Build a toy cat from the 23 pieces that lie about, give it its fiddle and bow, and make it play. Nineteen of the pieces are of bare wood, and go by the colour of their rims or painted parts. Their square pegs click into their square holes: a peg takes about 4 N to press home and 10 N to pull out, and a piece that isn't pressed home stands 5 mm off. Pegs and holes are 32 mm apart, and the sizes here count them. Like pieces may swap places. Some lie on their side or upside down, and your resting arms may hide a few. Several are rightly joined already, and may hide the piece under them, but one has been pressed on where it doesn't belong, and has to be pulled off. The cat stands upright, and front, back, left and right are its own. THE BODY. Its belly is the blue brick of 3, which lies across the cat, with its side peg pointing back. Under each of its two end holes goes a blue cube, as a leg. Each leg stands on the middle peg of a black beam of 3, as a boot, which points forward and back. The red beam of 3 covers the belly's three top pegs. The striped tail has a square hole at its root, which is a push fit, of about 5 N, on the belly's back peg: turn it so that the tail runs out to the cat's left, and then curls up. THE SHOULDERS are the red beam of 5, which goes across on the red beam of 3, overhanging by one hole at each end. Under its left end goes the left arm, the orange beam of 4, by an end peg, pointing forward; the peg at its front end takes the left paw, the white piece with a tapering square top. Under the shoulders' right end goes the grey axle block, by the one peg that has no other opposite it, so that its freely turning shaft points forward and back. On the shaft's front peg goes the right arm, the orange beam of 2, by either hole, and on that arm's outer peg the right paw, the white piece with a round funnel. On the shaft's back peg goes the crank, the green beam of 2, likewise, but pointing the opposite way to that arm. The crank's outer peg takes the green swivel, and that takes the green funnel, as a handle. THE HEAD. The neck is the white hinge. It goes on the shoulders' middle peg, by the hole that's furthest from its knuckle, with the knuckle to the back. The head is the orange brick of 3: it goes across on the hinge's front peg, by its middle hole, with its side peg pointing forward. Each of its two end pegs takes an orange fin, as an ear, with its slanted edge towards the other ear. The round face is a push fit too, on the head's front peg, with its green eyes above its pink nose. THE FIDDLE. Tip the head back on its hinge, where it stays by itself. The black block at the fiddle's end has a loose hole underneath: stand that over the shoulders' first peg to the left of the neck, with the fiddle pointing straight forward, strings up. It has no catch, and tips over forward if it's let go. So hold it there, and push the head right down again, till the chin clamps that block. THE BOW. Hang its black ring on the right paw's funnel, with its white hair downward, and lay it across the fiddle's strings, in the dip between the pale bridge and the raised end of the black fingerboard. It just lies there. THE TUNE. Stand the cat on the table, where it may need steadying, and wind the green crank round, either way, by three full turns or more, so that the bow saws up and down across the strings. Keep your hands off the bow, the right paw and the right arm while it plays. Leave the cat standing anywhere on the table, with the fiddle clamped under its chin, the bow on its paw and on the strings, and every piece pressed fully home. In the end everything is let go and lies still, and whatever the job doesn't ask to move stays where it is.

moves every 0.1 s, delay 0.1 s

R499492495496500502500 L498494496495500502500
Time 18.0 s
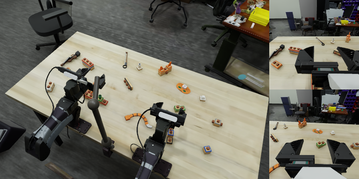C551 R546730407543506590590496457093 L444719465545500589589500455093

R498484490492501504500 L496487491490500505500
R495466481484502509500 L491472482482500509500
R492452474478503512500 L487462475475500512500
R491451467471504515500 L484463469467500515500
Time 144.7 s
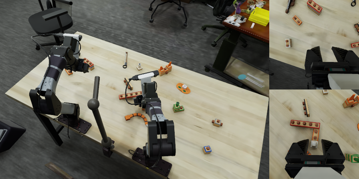C551 R509745432490574566593483534050 L421716465505589545599501487051

R479515499480461475500 L501491502504499497500
R479511500481460476500 L501491502504499497500
R480510500481458479507 L501491502505499498500
R479511499480457481507 L501491502505499498500
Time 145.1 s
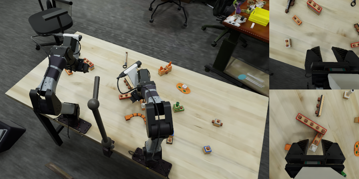C551 R503744438487586549569472567053 L421716465505589545599501487051

R479512497479455483507 L501491502505499498500
R477512495478454485500 L501491502505499498500
R475511493478455489506 L501491502505499498500
R474510491477457491500 L501491502505499498500
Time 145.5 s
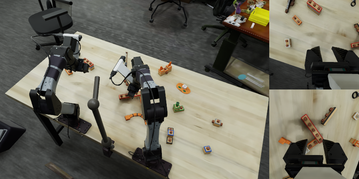C551 R497743446485594532531474591061 L421716465505589545599501487051

R474511489478461494500 L501491502505499498500
R475511489479465496500 L501491502505499498500
R480519483481473497500 L501491502504499498500
R485525479483480498500 L500491502505498498500
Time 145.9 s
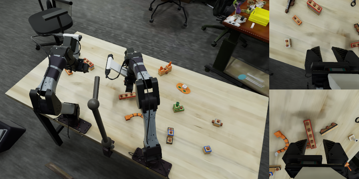C551 R491741453483597519501481598063 L421716465505589545599501487051

R491529474485487499500 L500491502505499498500
R493528478488492500500 L501491502505499498500
R494525482490495501500 L501491502505499498500
R495527483491496501500 L501491502505499498500
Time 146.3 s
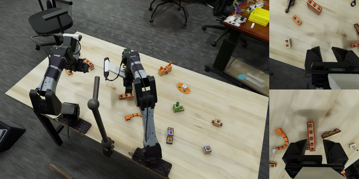C551 R489745452484598511490487599063 L421716465505589545599501488051

R494523485492497501500 L500491502505499498500
R494520486492497501500 L501491502505499498500
R494515487493497501500 L501491502505499498500
R495515487492497501500 L501491502505499498500
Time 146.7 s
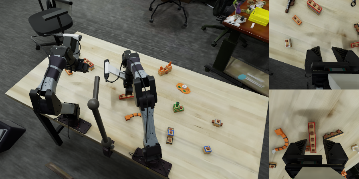C551 R489747451484598510489488599063 L421716465505589545599501488051

R495515486492497501500 L501491502505499498500
R495515486492497501500 L501491502505499498500
R495515486492498501500 L501491502505499498500
R495515486492498501500 L500491502505499498500
R495515486492498501500 L501491502505499498500
R495515486492498501500 L501491502505499498500
R495515486492498501500 L501491502505499498500
R496515486492498500500 L500491502505499498500
R497512488493498500500 L501491502505499498500
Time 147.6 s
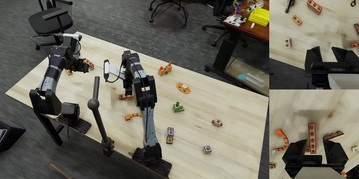C551 R488749450482598507488491599063 L421716465505589545599501488051

R499507491495499500500 L501491502505499498500
R501502493 L501491502505499498500
R501501494 L501491502505499498500
R501501494 L501491502505499498500
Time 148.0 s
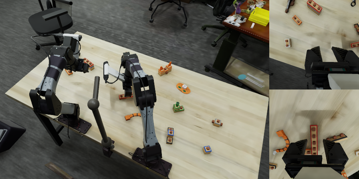C551 R487751449482598505487493599063 L421716465505589545599501488051

R502501495 L501491502505499498500
R502501494 L501491502505499498500
R502501495 L501491502505499498500
R502501495 L501492502504499498500
R502501495 L501493503503499498500
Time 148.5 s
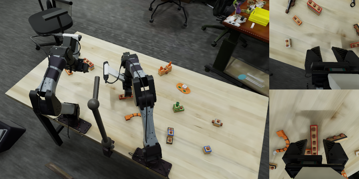C551 R487751449482598505487493599063 L421716465505589546599501488051

R502501495 L501494503503499498500
R502501495 L501494503503499498500
R502501495 L502494503503499498500
R501501496 L502494503503499498500
R501501498 L501494503503499498500
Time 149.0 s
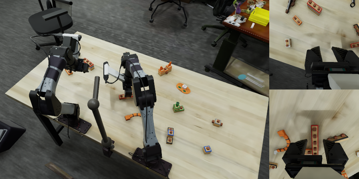C551 R487751448482598503487494599063 L421715465505589546599500488051

L501494503503500499500
L501494503503500499500
R499508499 L501494503503500499500
R497515499 L501494503503500499500
R496521499500499499500 L501494503503500499500
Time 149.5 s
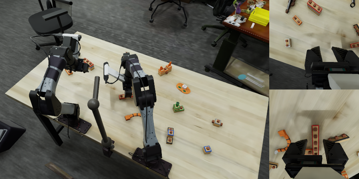C551 R488753447483598501487497599063 L421715465505589546599500488051

R494521503 L501493503503500499500
R493520506 L501493503503500499500
R494519508503500500500 L501494503503500499500
R495517509503500500500 L501494503503500499500
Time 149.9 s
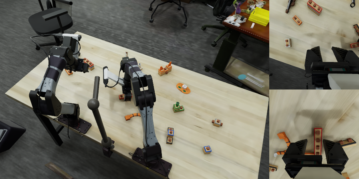C551 R487759445483599499486498599063 L421715465505589546599500488051

R496515508503501500500 L501494503503500499500
R497513507503501500500 L501494503503500499500
R497511507503501500500 L501494503503500499500
R497507507503501500500 L501494503503500499500
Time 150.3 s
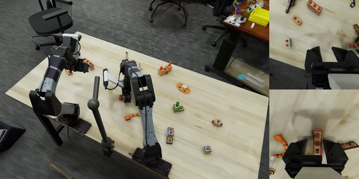C551 R486763446483599499485498599063 L421715465505589546599500488051

R497505507503501500500 L501494503503500499500
R498503505 L501494503503500499500
R498502505 L501494502503500499500
R499502504 L501496502
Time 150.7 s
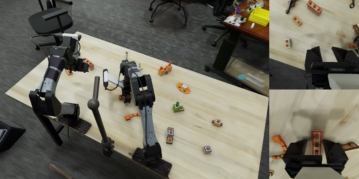C551 R486764446483599500485497599063 L421715465506588547599500488051

R499502504 L501497501
R498502504 L500498501
R498502504
R499502504
R499502504
R499502504
R498502504
R498502504
R499502504
R499502504
R499502504
R499502504
R498502504
R499502504
R499502504502501500460
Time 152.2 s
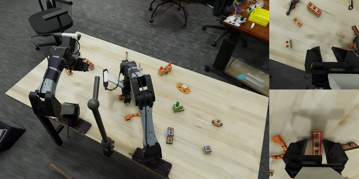C551 R486764446483599500486497599063 L421714465506587549599500488051

R499502504502501500460
R500502500500500499460
R500501499500500499470
R500501499500500499470
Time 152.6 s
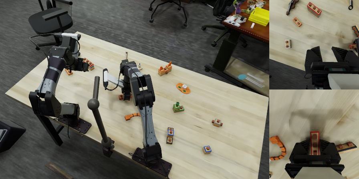C551 R485764448482598502486495599031 L421714465506587549599500488051

R501501499500501499470
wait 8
R501491499
R501480498
R511463495500505498490
R521445491501509497490
R540432486503517496490
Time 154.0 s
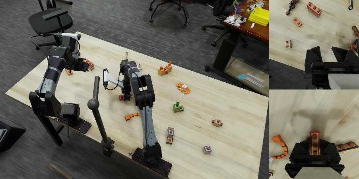C551 R486762445483599499488499599031 L421714465506587549599500488051

R557422482506522496490
R573425478506528495490
R581438470504531494490
R582455465501534494490
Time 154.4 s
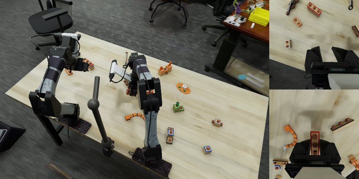C551 R501743441485599509508493599031 L421714465506587549599500488051

R581466463501536495490
R582472464502539495490
R583475466504541496490
R583479467505543496490
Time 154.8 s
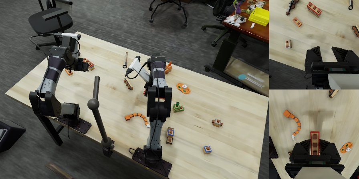C551 R525735430492599513545492589031 L421714465506587549599500488051

R583483467506545497490
R582486469507546498490
R581487472509546498490
R581487473510545498490
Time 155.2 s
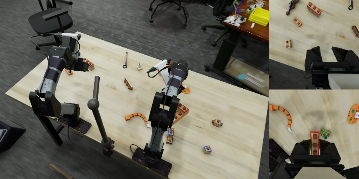C551 R550733417500599516581491558031 L421714465506587549599500488051

R581486474511544499490
R581485474512543500490
R581485475512541501490
R582486478512538501490
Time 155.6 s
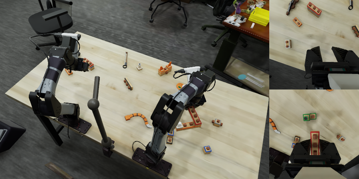C551 R574733405507598519599490512031 L421714465506587549599500488051

R585486480511535501490
R581492480510530500490
R578495481510527500490
R556511490508517499490
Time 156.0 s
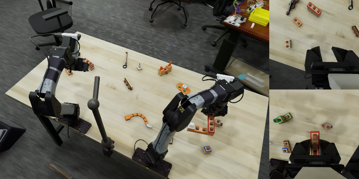C551 R599734396511597522596495474031 L421714465506587549599500488051

R539524501506510498490
R523526507504504497490
R515526510504501497490
R515518510504501496490
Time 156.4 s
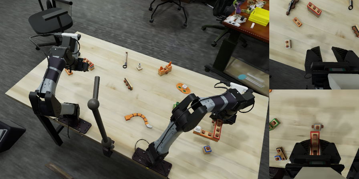C551 R609744393511597523592498462031 L421714465506587549599500488051

R515512509504501495490
R514506509504501495490
R512503508503500495490
R510500506503500496490
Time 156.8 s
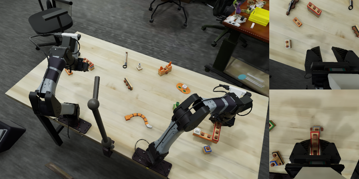C551 R611750394512596524592498462031 L421714465506587549599500488051

R509497506502500497490
R508496505502500497490
R507495504502500497490
R507494504502500497490
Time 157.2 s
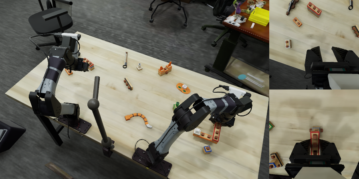C551 R612751395513596524592497462031 L421714465506587549599500488051

R507494504502500497490
R506494504502500497490
R506494504502500497490
R506494504502500498490
R506493504502500498490
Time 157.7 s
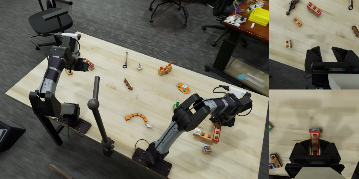C551 R612751395513596525592497462031 L421714465506587549599500488051

R506493504502500498490
R506493504502500497490
R506493503502500497490
R506493504502500498490
R506493504502500498490
R506493503502500498490
R505493503502500498490
R505493503502500498490
R505493503502500498490
R506493503502500497490
R505493503502500498490
R506493503502500497490
R506493503
R506493503
R505493503
R505495502
R505498502
R504500502
R503502501
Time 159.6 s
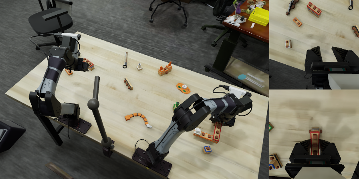C551 R613752395514596526592496462031 L421714465506587549599500488051

R503502501501500499490
R503502502
R504503502
R503505501501499499490
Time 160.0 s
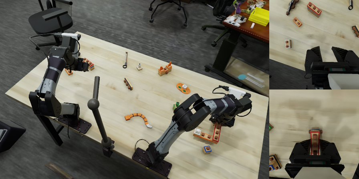C551 R613753395515595526592496462031 L421714465506587549599500488051

R502504501
R503503501
R503502501
R503501501
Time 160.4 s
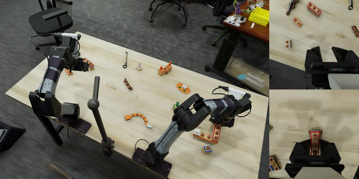C551 R612754395515595526592496462031 L421714465506587549599500488051

R503501500
R503500500
R502500500
R502500500
R502501500
R502501500
R502500500
R502500500
R503500500
R503500500
R502500500
R502500500
R502500500
R502500500
R502500500
R502500500
R502500500
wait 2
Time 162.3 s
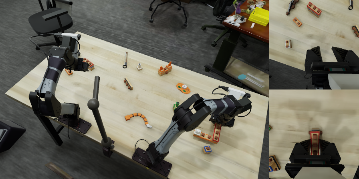C551 R613754396515595527593496462031 L421714465506587549599500488051

hold
R502502500
R502502500
R502503499499500501490
R502502499
R502503500
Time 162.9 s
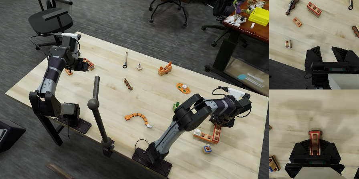C551 R613755396514595526593496463031 L421714465506587549599500488051

R501504500
R501505500
R502507499499500502490
R502507499
R501506500
R501506500
R501506500
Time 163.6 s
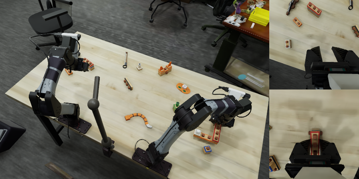C551 R613755396514595527593497463031 L421714465506587549599500488051

R501507500
R501507500
R501507499
R502506499
R501500499
R501494500500500500490
R501489500
R501483500
R501484501
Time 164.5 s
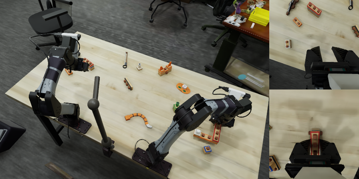C551 R613754396513596526593497463031 L421714465506587549599500488051

R501486501
R500493500500501499490
R501495499
R501497499500502499490
R500499498499503499490
R500500498499503499490
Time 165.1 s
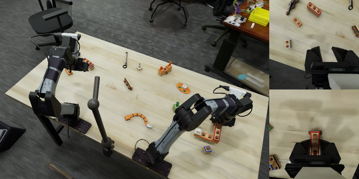C551 R613753396514595526593497463031 L421714465506587549599500488051

R501500498499503499490
R502497498499503499490
R502496498499503498490
R501496498499503499490
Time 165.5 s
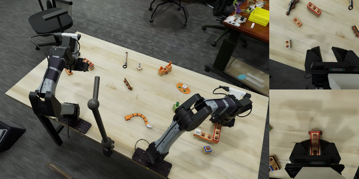C551 R613754396513596526593497462031 L421714465506587549599500488051

R501497498499503499490
R501496497
R501496497
R501496498
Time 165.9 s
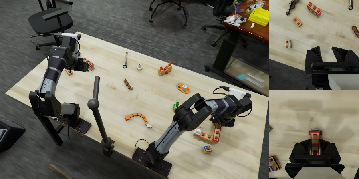C551 R613754396514595526592497461031 L421714465506587549599500488051

R501496497
R501496497
R501496497
R501496498
R501496498
R501496498
R501496498
R501496497
R501496497
R501496498
R501496498
R501496498
R501496498
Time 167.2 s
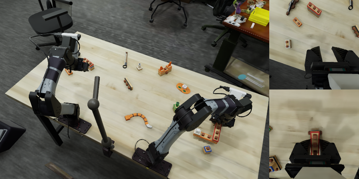C551 R613754396514596526592497461031 L421714465506587549599500488051

R501496498
R501496498
R500496499
R500496500
R500496500
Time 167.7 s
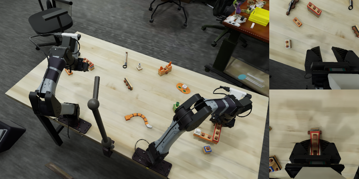C551 R613754395514596525591497460031 L421714465506587549599500488051

R500496500
R499496501
R499496501500499498490
R499496501
R499495501
R500494502
R500494503
R500494503
R500494503
R501494502
R501494502
R500495502
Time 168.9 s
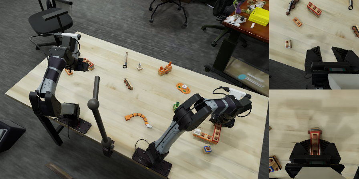C551 R613754395515596524592496460031 L421714465506587549599500488051

R500496502
R500496502
R500496502
R501496501
R501496502
R501496502
R500496502
R501496502
R501496501
R501496502
R501496502
R501496502
R500496501
R501496502
R501497501
R500497501
R500497501
R500499502
R500500502
R500502502500499500490
R500502502
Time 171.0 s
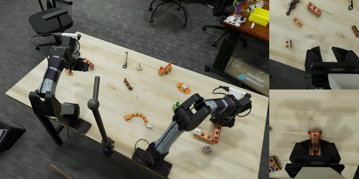C551 R613754395515596525592496460031 L421714465506587549599500488051

R500504502499500501490
R500506502
R500507502
R501509501499500502490
R501509501
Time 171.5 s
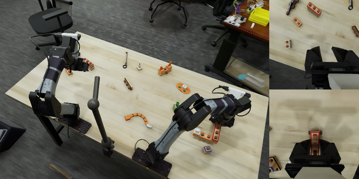C551 R613754396515596524592496461031 L421714465506587549599500488051

R501509501
R501509501
R501509501
R501509501
R501508501
R501505501
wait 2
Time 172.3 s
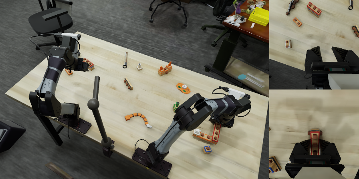C551 R613756396514596524592497461031 L421714465506587549599500488051

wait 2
R496506497499500502490
R492512494498500504490
R488519490496500505490
R483526487494500507490
R478532482492501510490
R473536479490501513490
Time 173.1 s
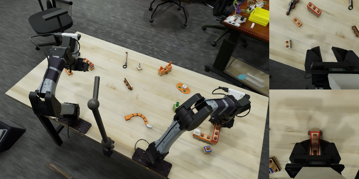C551 R613757396514596523592497460031 L421714465506587549599500488051

R468540476488500515490
R463544472487500517490
R463543472487500517490
R463543473487500517490
R463543473487500517490
R463542473487500517490
R463542473487500517490
R463543473487500517490
R463542473487500517490
R463542473487500517490
R463543473487500517490
R463543473487500517490
R474529482492500512490
R486516491497500506490
R494507497500500502490
R501499502502500499490
R500500501502500499521
R500501501502500500521
R499501500501500500519
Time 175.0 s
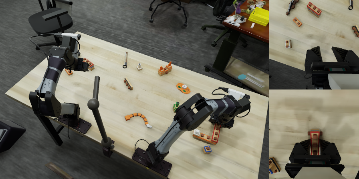C551 R613757396514596523592496460041 L421714465506587549599500488051

hold
R498501500
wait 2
R498491498
R497481497
R487467501504501499500
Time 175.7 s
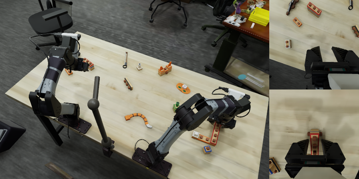C551 R613757396514596523592496460050 L421714465506587549599500488051

R477456506508501497500
R455453519512498495500
R435456531514494494500
R424467541516490495500
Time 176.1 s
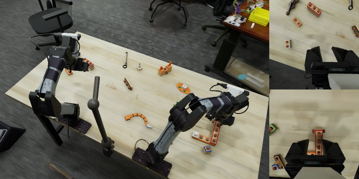C551 R606747398517595528592495460050 L421714465506587549599500488051

R427475545518489495500
R432482544519489496500
R434484544521488496500
R434484546522487496500
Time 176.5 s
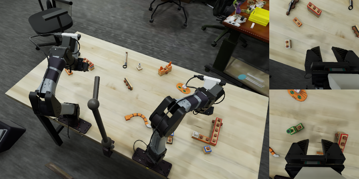C551 R580742410515590542596497473050 L421714465506587549599500488051

R433483548523485497500
R434483549524484498500
R434484549524483499500
R433485548524483501500
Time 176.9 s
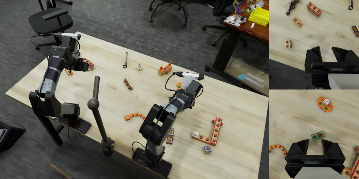C551 R557742423506581558600499491050 L421714465506587549599500488051

R432484548525482502500
R432483549525482503500
R432483549525482503500
R432484550524483503500
